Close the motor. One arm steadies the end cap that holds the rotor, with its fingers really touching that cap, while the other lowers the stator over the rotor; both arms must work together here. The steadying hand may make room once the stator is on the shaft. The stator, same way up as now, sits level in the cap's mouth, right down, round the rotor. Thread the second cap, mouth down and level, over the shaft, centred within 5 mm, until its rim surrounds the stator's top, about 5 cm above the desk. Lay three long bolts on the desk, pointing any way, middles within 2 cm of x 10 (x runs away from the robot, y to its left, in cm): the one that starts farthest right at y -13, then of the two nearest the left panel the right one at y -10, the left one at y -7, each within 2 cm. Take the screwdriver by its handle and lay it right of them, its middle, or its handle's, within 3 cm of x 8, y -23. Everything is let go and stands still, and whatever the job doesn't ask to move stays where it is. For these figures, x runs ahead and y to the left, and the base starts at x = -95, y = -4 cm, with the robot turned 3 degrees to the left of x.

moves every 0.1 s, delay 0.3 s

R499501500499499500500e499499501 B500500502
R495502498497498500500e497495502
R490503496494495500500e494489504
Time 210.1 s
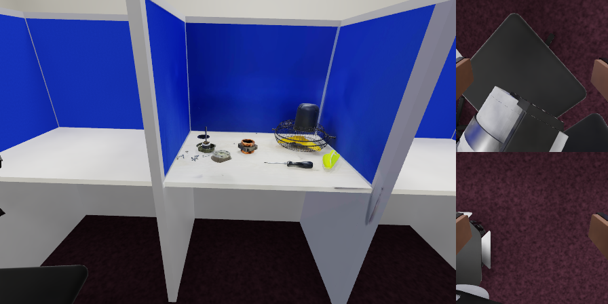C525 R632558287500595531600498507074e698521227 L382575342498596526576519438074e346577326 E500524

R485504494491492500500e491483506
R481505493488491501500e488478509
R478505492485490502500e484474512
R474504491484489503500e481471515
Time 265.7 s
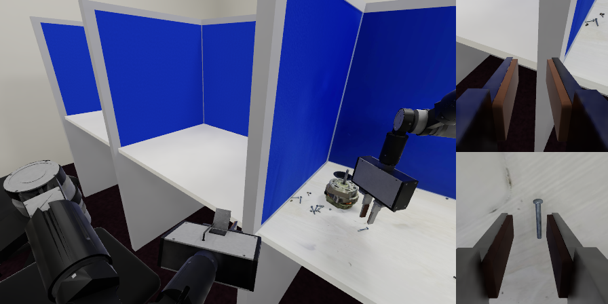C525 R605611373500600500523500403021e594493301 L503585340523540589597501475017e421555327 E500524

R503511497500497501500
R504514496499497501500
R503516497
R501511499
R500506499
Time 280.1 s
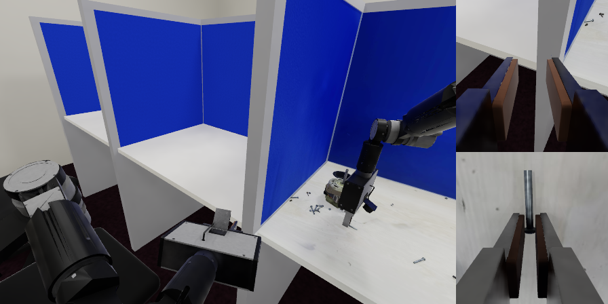C525 R593619376500600500428500431007e582499305 L503585340523540589597501475017e421555327 E500524

R500500500500500500514
R500500500500500500508
hold
hold
hold
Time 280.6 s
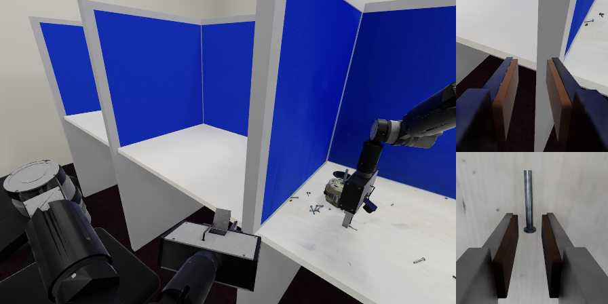C525 R593618376500600501428500431016e582499305 L503585340523540589597501475017e421555327 E500524

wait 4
R500501500
R500502501
hold
R500502500
Re506499501
Re506499501
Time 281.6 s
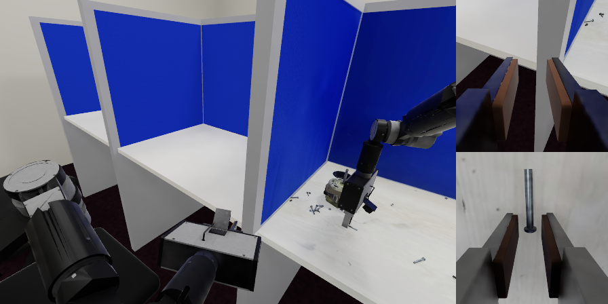C525 R593619376500600501428500431014e582499305 L503585340523540589597501475017e421555327 E500524

hold
hold
hold
hold
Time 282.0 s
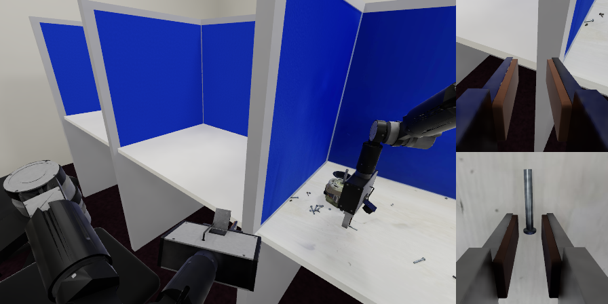C525 R593619376499600501428500431014e583499305 L503585340523540589597501475017e421555327 E500524

R500500500500500500485
R500500500500500500485
R500500500500500500494
R500500500500500500494
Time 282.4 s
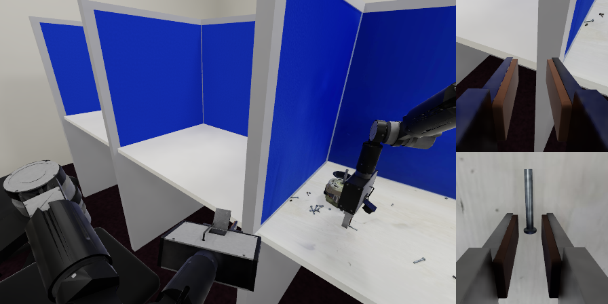C525 R593619376500600500428500430007e583498305 L503585340523540589597501475017e421555327 E500524

R500500500500500500494
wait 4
R501495499
R502489497500499500494
R507491491500489500494
R512496485500480500494
R515499478500475500494
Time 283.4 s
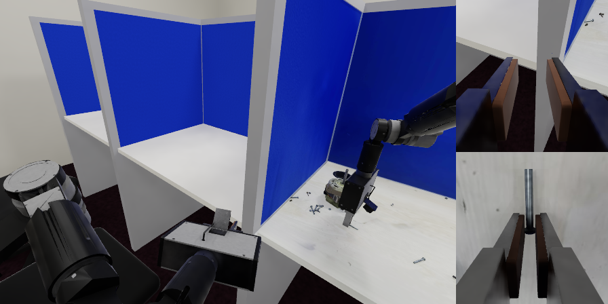C525 R594617375500600500429500430007e585497303 L503585340523540589597501475017e421555327 E500524

R519500473500471500494
R520499472500470500494
R519499473500470500494
R519500473499471500494
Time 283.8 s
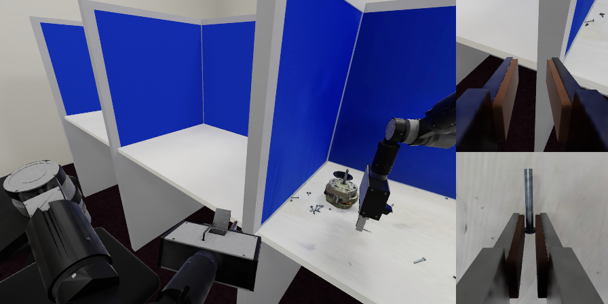C525 R601616366500600500461500408007e593491298 L503585340523540589597501475017e421555327 E500524

R520500472499471500494e524488484
R516501477500475501494e519491485
R513502482500480500494
R507506490500490500494
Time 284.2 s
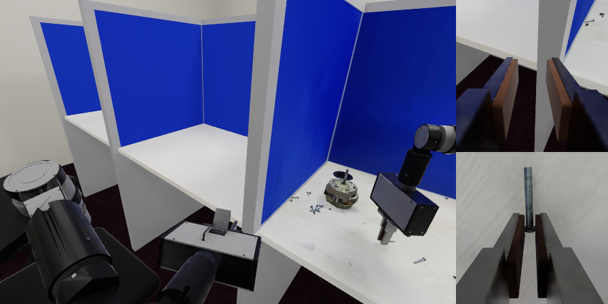C525 R610616354501600500509499400007e605485292 L503585340523540589597501475017e422555327 E500524

R501510498
R500507499500500500514
R500502499500500500511
hold
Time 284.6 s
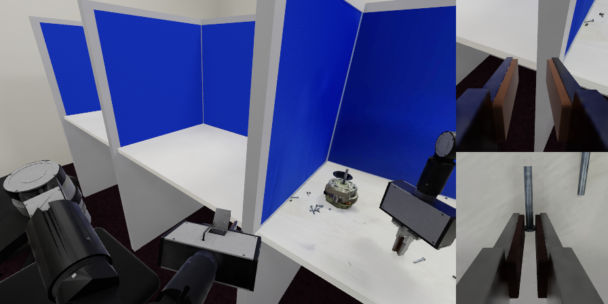C525 R614618350500600500525500403007e610483289 L503585340523540589597501475017e421555327 E500524

hold
hold
hold
hold
